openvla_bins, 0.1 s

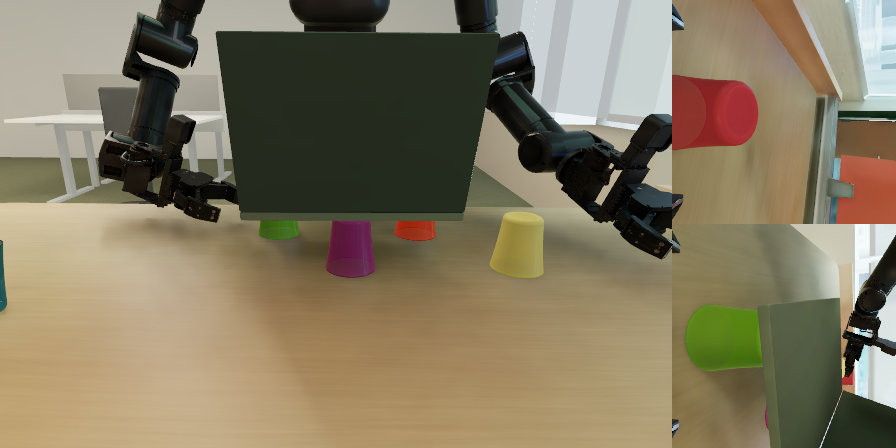R -184 -25 797, 92 38 -6, -19 30 -94, 107. L 493 41 554, 28 60 -75, -95 8 -29, 107. Camera 261, 1 -95 -31

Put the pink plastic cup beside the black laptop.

128 128 128 128 128 128 255 131 136 122 128 128 128 254
